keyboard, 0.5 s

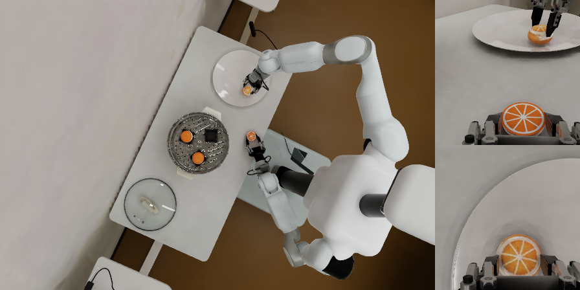R 178 1434 356, -19 97 -19, -71 0 71, 50. L 198 1449 104, -24 47 85, 96 0 27, 53. Camera 1466, 1 100 4, 100 -1 0

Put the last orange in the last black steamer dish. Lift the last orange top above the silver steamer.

R> a1 r25 s1 x12 L> a3 r29 s3 e2 j4 x11
